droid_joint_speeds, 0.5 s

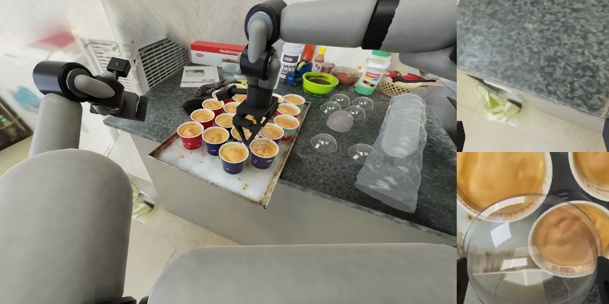R joints -90 22 -72 -88 88 84 -5, 448 -22 138, -1 0 -100, 84 -55 -1, 80. L joints -10 37 24 -133 57 89 19, 546 342 151, 73 12 -67, -2 -98 -20, 89. Torso joints 557. Base. Camera 63 58 446, 71 -2 -70, -2 -100 1

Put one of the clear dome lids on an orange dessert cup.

[-0.17, -0.33, -0.26, 0.30, 0.24, -0.21, 0.06, 0.13, 0.00, 0.00, 0.00, 0.00, 0.00, 0.00, 0.00, 0.01, 0.000, 0.000, 0.000, 0.000]
